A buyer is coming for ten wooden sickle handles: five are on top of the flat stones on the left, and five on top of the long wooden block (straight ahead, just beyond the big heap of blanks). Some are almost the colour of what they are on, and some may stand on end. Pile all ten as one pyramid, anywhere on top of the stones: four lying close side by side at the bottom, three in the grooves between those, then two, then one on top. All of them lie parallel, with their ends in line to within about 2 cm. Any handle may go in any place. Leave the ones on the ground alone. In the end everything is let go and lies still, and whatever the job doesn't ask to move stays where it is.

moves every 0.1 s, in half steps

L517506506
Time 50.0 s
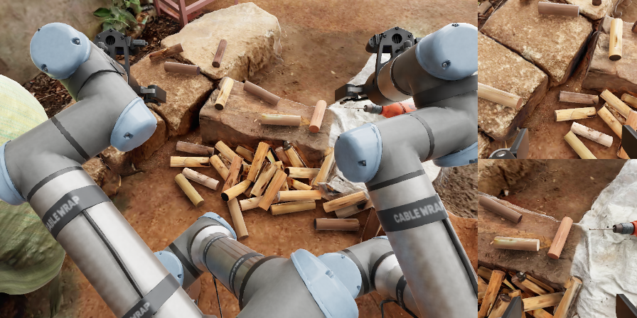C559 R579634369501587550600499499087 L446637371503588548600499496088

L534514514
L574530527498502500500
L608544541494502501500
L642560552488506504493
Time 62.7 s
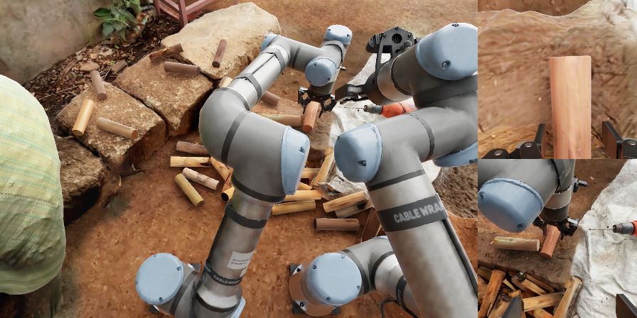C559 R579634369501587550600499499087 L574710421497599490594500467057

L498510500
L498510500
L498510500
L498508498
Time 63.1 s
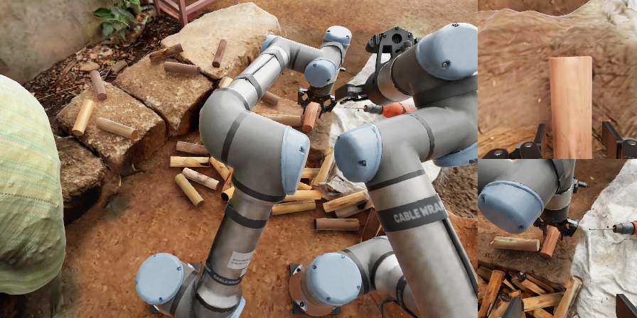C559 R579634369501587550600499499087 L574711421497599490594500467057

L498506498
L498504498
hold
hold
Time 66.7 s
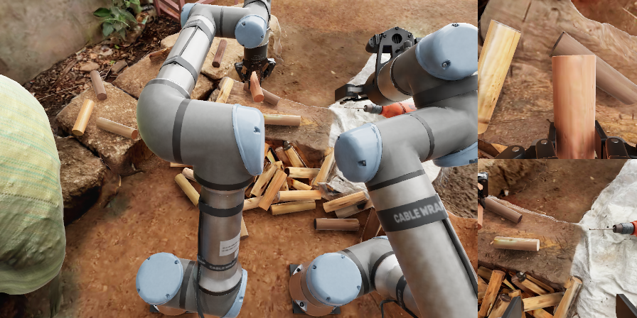C559 R579634369501587550600499499087 L516687435501599490598501521037

L289496549502438502490
L289496549502438500490
L289498549502440500490
L289498549502440500490
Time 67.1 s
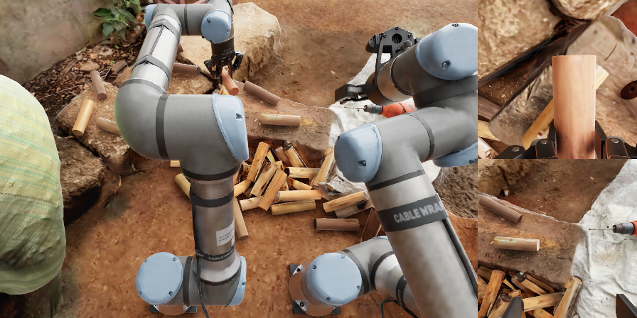C559 R579634369501587550600499499087 L491687442504600491589501545037

L289498549500442500490
L289498549500446500490
L295500549500456500490
L302502546500466500490
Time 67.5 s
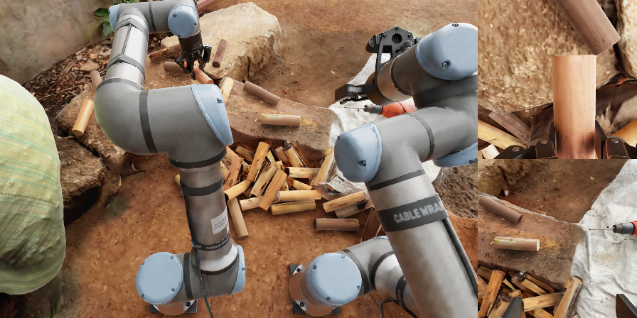C559 R579634369501587550600499499087 L465687448505600492577501564037

L333508538500476500490
L365516530500486500490
L410514520500492500490
L445512511
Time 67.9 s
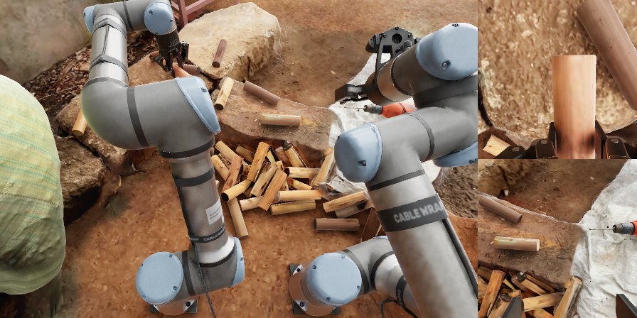C559 R579634369501587550600499499087 L448688452506600492572501570037

L471506506
L486504504
L494500503
hold
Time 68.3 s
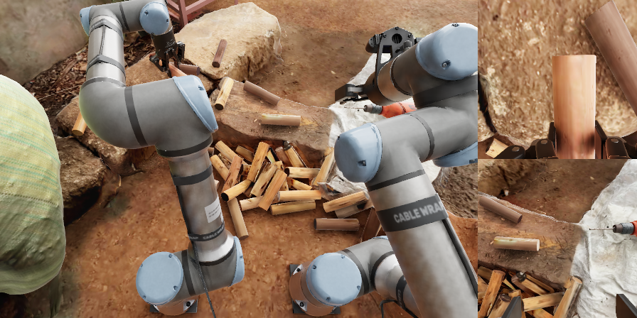C559 R579634369501587550600499499087 L446689452506600492571501570037

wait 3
L492514501
L482528502
L474546503
L470562502
L474566501
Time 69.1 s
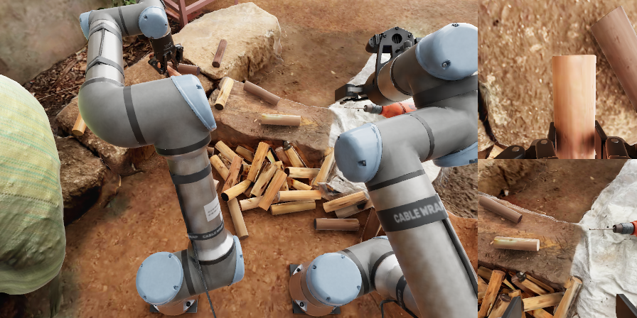C559 R579634369501587550600499499087 L443693453506600493571501570037

L480566501
L488558500
L494552499
L498540498
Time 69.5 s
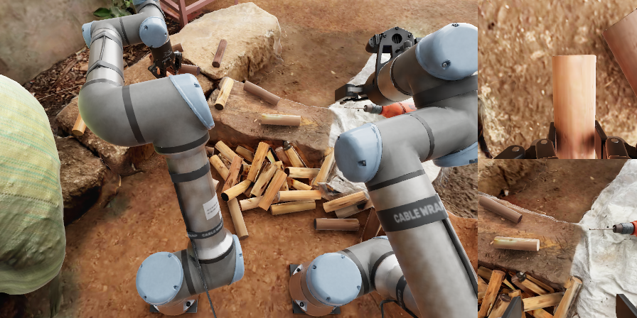C559 R579634369501587550600499499087 L441700453506600493571501570037

L500532498
L500520498500500500514
L500514498500500500508
L500508498500500500508
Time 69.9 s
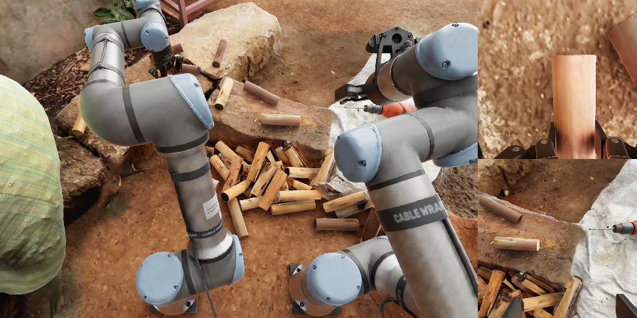C559 R579634369501587550600499499087 L441703453506600493571501570037

L500506498500500500508
L500504498500500500508
hold
hold
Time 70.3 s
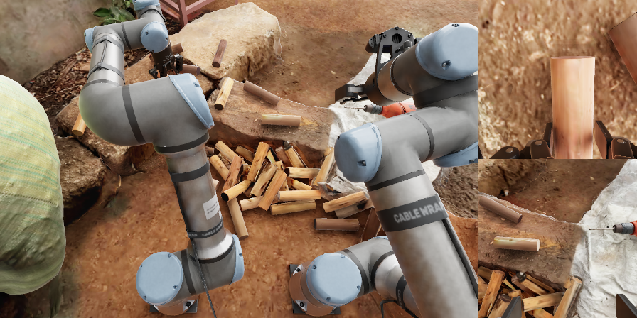C559 R579634369501587550600499499087 L441703453506600493571501570044

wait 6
L500480502
L499464504
L503434520500492502500
L505410538502482502500
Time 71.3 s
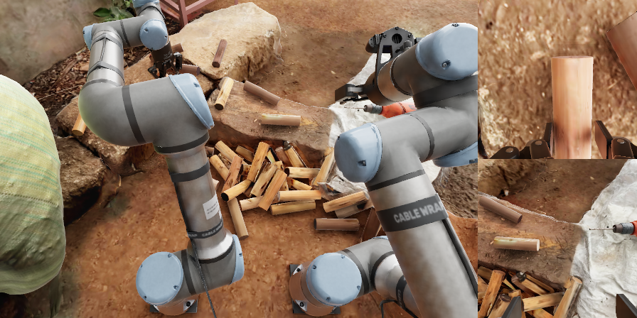C559 R579634369501587550600499499087 L441700453506600493571501571044

L514408563502458502513
L523416584502436500513
L529432601502420500513
L535444612502412500513
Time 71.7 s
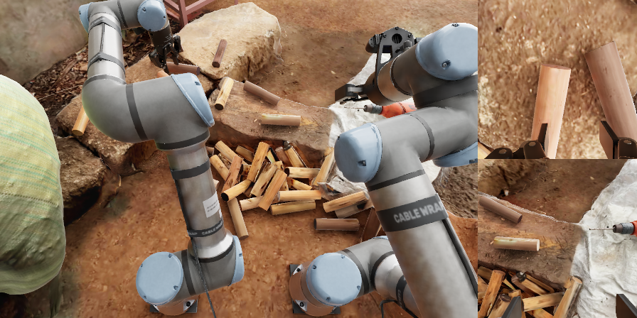C559 R579634369501587550600499499087 L442689463507600495553500585055

L533472599502430500505
L531494585500450500500
L522506558500470500500
L515510534500484500500
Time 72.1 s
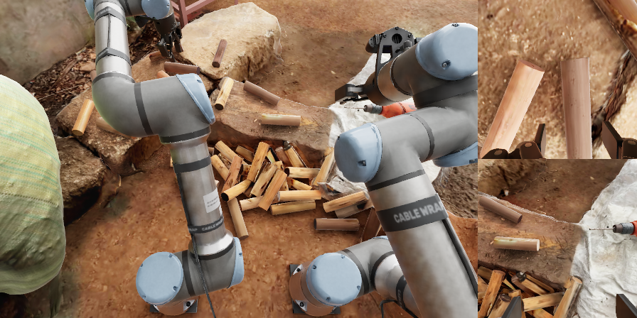C559 R579634369501587550600499499087 L446687473507600498531500595057

L510508519500492500500
L507506509
L505504505
L504504503
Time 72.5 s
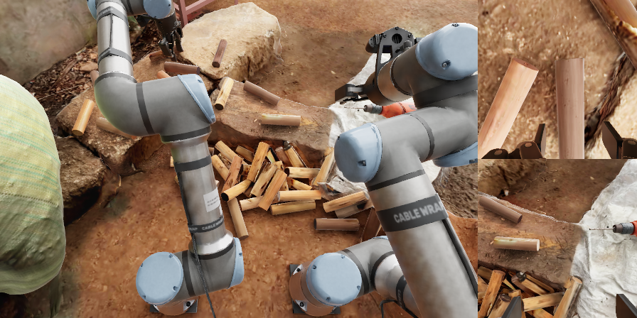C559 R579634369501587550600499499087 L446687475507600498528500596057

L502504502
L502504502
L502504502
L502504502
L502504502
L502504502
L502502500
L502502500
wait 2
L504516499
L504532498
L506552497
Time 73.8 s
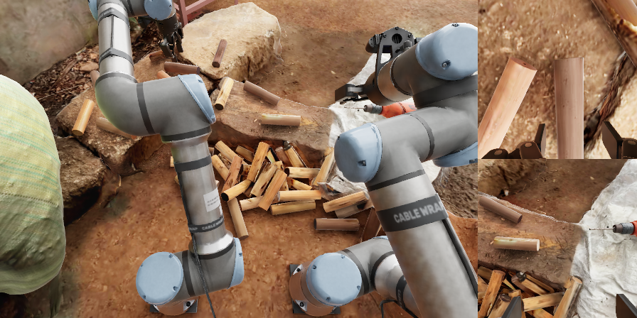C559 R579634369501587550600499499087 L447689475507600498528500596057

L506564497
L506566497
L506562497
L506552497
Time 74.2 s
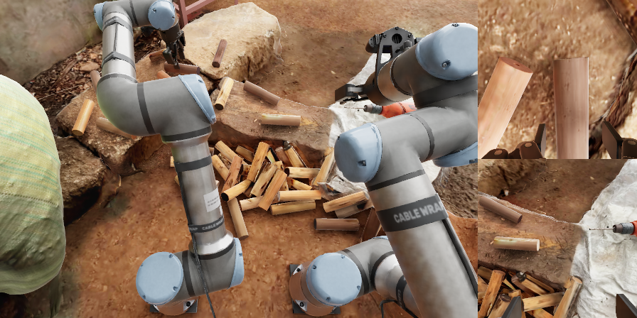C559 R579634369501587550600499499087 L447698474507600497528500596057

L504544498
L504532499
L502524500
L502514500
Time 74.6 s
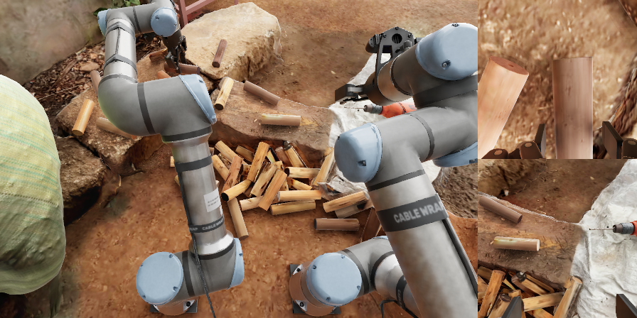C559 R579634369501587550600499499087 L448702474507600498528500596057

L500510500
L500506500500500500460
L500504500500500500460
L500504498500500500460
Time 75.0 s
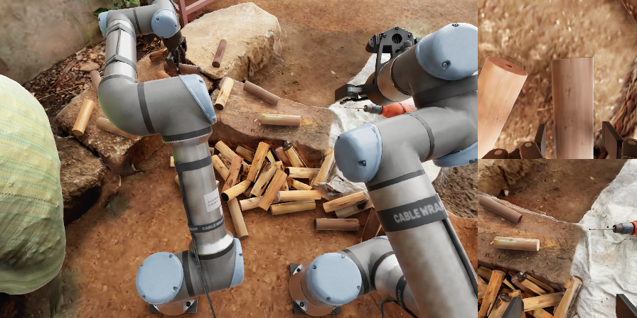C559 R579634369501587550600499499087 L448703474507600498528500596052

hold
L500502498500500500460
L500500500500500500464
L500500500500500500464
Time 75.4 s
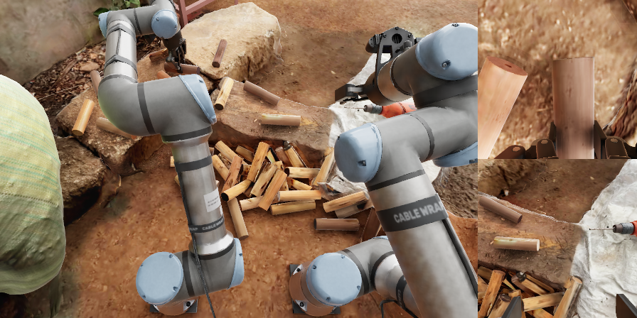C559 R579634369501587550600499499087 L448703474507600498528500596036

L500484500500500500464
L500466500
L494434487506506497490
L487406475509510493490
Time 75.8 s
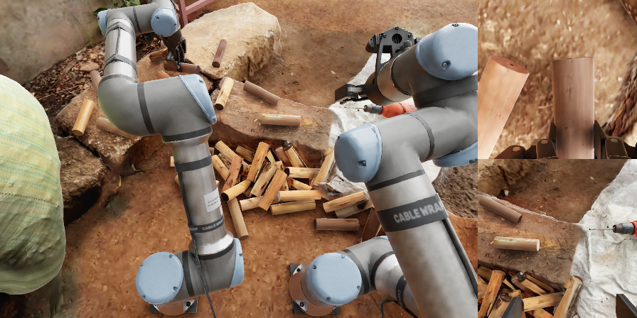C559 R579634369501587550600499499087 L448700474508600498529500596036

L472400451526526485490
L459406431539538475490
L448430412550550467490
L443450399558558464490
